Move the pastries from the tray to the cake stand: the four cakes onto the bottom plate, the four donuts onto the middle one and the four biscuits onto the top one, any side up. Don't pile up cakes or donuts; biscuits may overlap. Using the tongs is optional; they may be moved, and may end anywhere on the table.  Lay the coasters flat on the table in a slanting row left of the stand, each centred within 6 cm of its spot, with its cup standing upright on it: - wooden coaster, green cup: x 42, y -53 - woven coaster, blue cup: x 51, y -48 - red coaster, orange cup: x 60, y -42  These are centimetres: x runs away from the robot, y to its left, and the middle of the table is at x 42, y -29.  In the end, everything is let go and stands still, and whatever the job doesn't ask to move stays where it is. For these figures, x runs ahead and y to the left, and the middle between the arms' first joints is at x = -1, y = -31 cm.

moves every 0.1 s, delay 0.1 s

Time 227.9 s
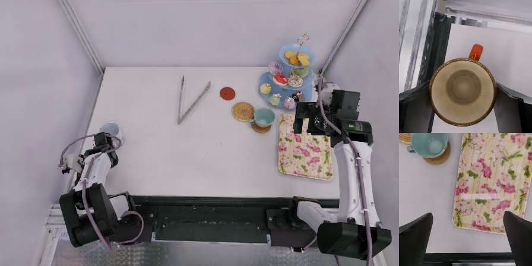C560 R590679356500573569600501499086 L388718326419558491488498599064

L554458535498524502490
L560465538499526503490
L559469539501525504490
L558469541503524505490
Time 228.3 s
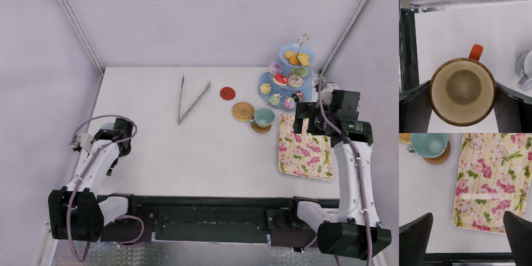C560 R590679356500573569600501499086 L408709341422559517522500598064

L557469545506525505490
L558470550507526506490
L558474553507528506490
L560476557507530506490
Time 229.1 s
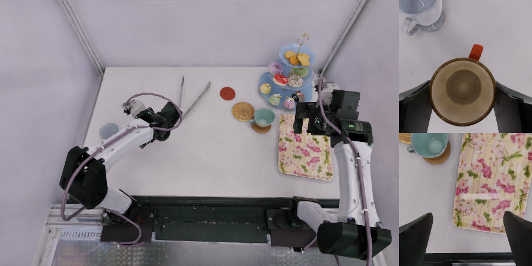C560 R590679356500573569600501499086 L446703371444556561573500568064

L577480571511536502490
L581479571511537500490
L585479571511538499490
L588477571511539497490
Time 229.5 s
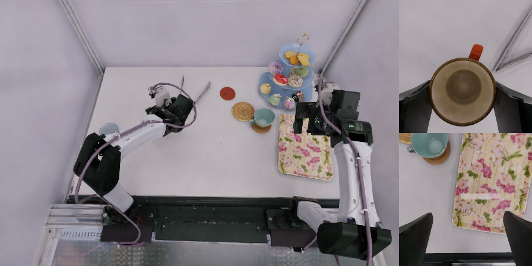C560 R590679356500573569600501499086 L464705389464553577591502541064

L591478570511540497490
L592479569511540496490
L591480567512540496490
L591482566512541495490
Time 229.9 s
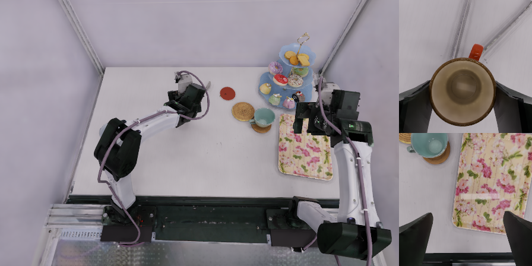C560 R590679356500573569600501499086 L486708408491552585600503508064

L589484565512540495490
L589484564512540494490
L586484564512540494490
L584485562512540494490
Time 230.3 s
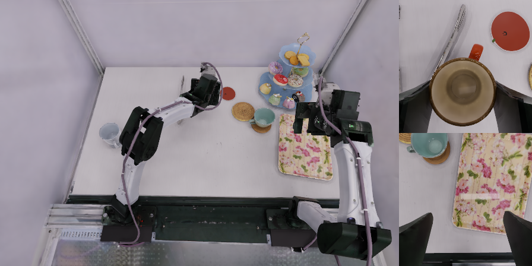C560 R590679356500573569600501499086 L510715426522551583596503473064

L574489554511536494490
L564495543510532495490
L543503524507523496490
L527506511505516497490
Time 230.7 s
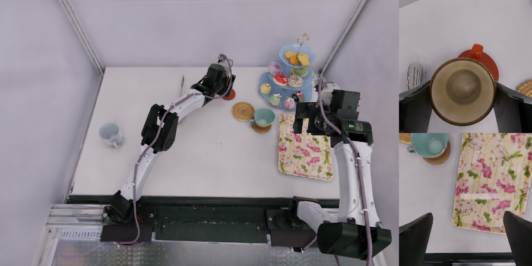C560 R590679356500573569600501499086 L528722442545546576585502448064

L515502503505510497490
L512492505507506495490
L511482507508505494490
L511478508508504493490
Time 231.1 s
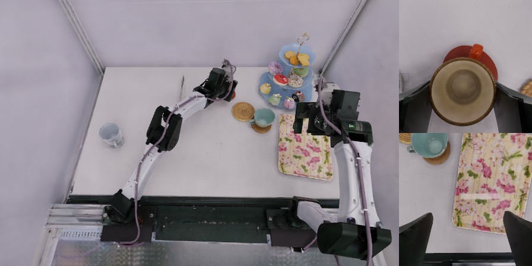C560 R590679356500573569600501499086 L529729441548549573583503444064

L510478507507504494490
L510478507507503494490
L510478507507503494490
L510478507507503494490
L510478507507503494490
L510478507507503494490
L510478507507503494490
L509479507507503494490
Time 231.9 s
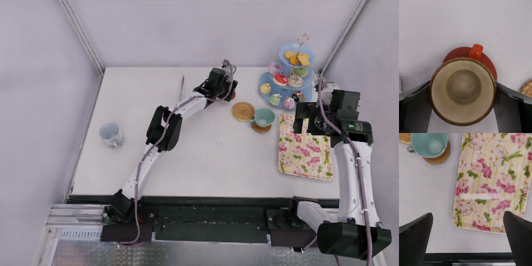C560 R590679356500573569600501499086 L530728441549548572582502443064

L507481506506502495490
L505484505505502496490
L503488504504501497490
L502489503503501498490
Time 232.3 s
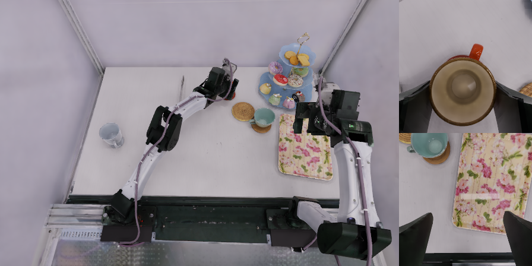C560 R590679356500573569600501499086 L531726442552544573581502441064

L501490502
L501491502
L501491502
L501492502
L501492502
L501491502
L501492502
L501491502
L501491502
L501491502
L501491502
L501496502
L501501502
L501506502
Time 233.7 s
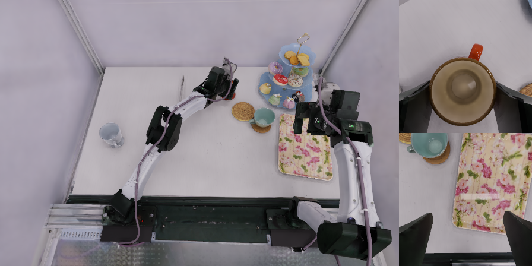C560 R590679356500573569600501499086 L532725443553543573581502441064

L500512501
L500517500
L499521500
L499517500
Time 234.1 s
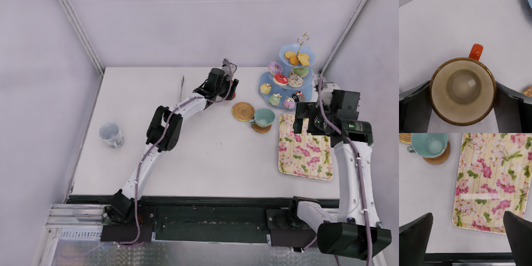C560 R590679356500573569600501499086 L532728443553542574581502441064

L500512500
L499509499499500500523
L499509499499500501523
L499510498499500501520
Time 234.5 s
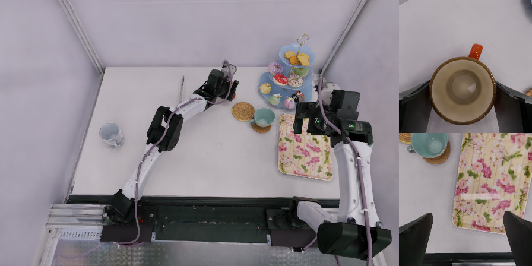C560 R590679356500573569600501499086 L532728444554539575581502441085

L498512497
L498513497497500502500
L497514496497500502500
L497514496496500502500
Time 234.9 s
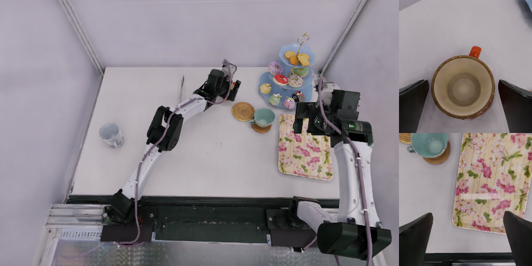C560 R590679356500573569600501499086 L532727444554538575581502441086

L497515496496500502500
L497515496496500502500
L497515496496499502500
L497515496496499502500
L497502496496499502500
L497489496496499502500
L497473496496499502500
L497456495497499502500
L488443483
L478437468
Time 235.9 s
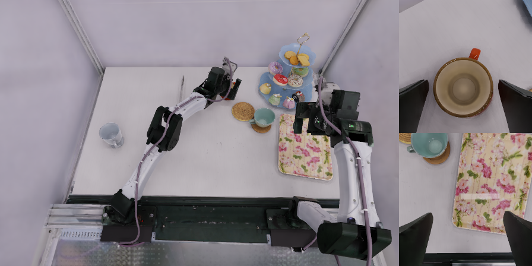C560 R590679356500573569600501499086 L532723444554540574580502441086

L459439454498498501460
L448441450500496499460
L436454457501492498469
L428468466500489497500
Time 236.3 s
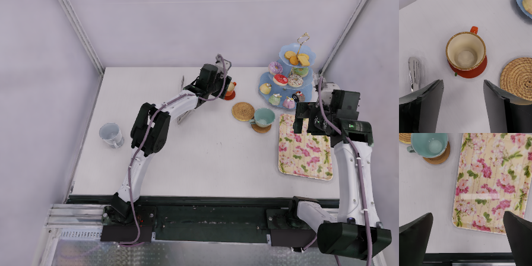C560 R590679356500573569600501499086 L518709428551544574582502442046

L424479472499487497500
L422485473498486497500
L423485471498485496500
L425482469499485496500
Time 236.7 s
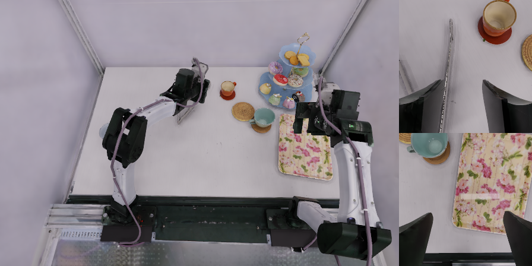C560 R590679356500573569600501499086 L493706419542546578588500452045

L425482468499486496500
L425484468498486496500
L424488468497486496500
L425492466496487496500
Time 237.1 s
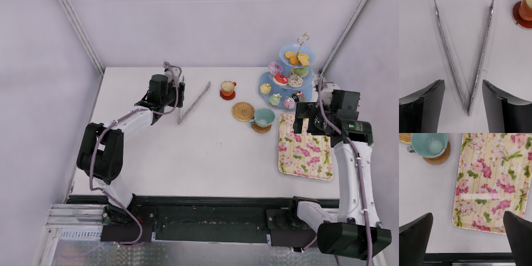C560 R590679356500573569600501499086 L468700411530544585594499467045

L427497462494488497500
L428501459492489497500
L429505458491489497500
L430507457490490498500
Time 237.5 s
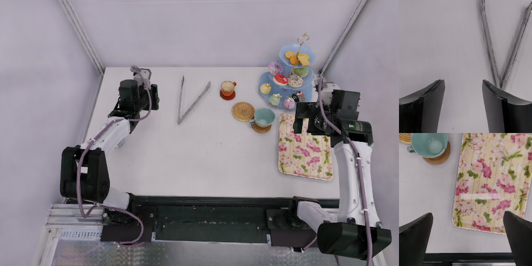C560 R590679356500573569600501499086 L442694403518541589598495482045

L431510456489491498500
L433512455489492498500
L435513455489493497500
L437514455488493496500
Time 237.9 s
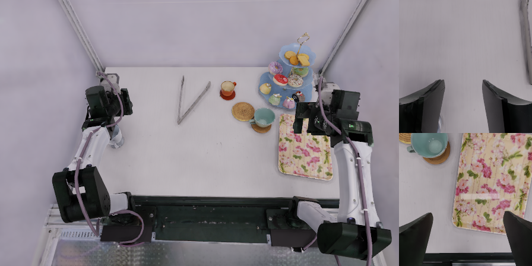C560 R590679356500573569600501499086 L416691393504543590600494498045

L440513456488494496500
L441511457489495495500
L461516468492498496500
L480523479494501496500
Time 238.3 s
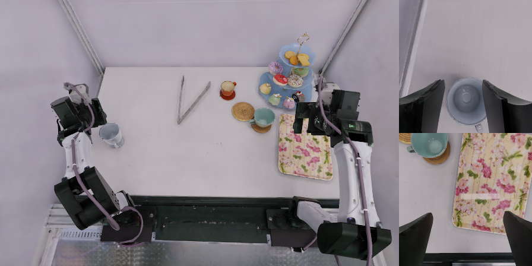C560 R590679356500573569600501499086 L391693381492548587599493513045

L502526490494505496500
L511525494495506495500
L510517496496504496500
L509512496497503496500
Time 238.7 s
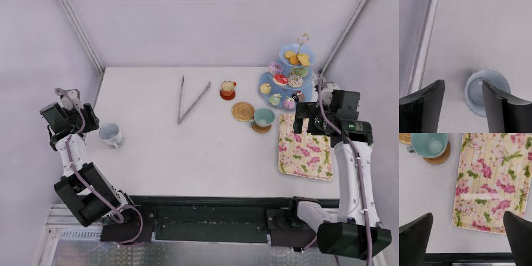C560 R590679356500573569600501499086 L390697379494550586599493511045

L508511496497502497500
L508511496497502497500
L508511496496502497500
L508511496496502496500
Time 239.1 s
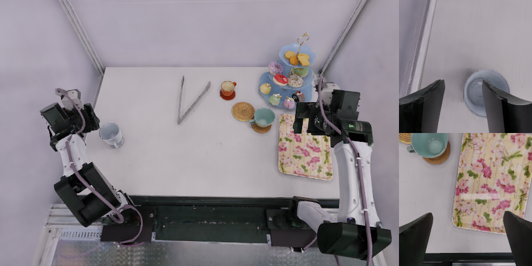C560 R590679356500573569600501499086 L390697380495550586599493510045

L508511496496502496500
L507511496496502496500
L508511496496502496500
L508511496496502496500
L507511496496502496500
L507511496496502496500
L507511496496502496500
L507511496496501496500
L507511496496501496500
L507510496496501497500
L507510496497501497500
L507510495497501497500
L506510495497501497500
L506510495497501497500
L506509496497501497500
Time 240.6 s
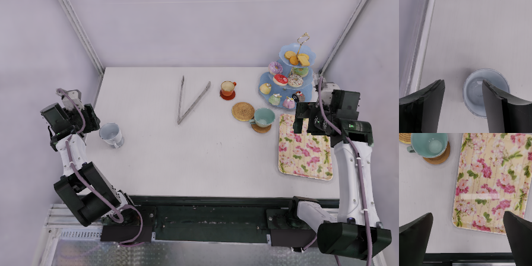C560 R590679356500573569600501499086 L390697380495550586599493510045

L506509496497501497500
L506509496497501497500
L507522496497501497500
L507534496497501497500
L507542496497501497500
L505540499
L502529502
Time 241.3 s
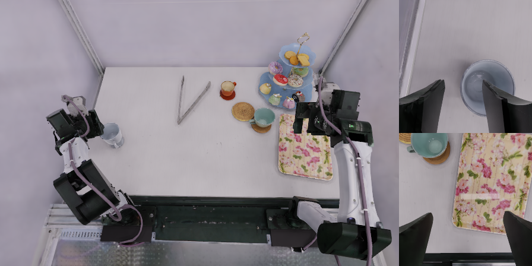C560 R590679356500573569600501499086 L392709377497554584599490510045

L500521504
L500518504
L500518504
L501513503
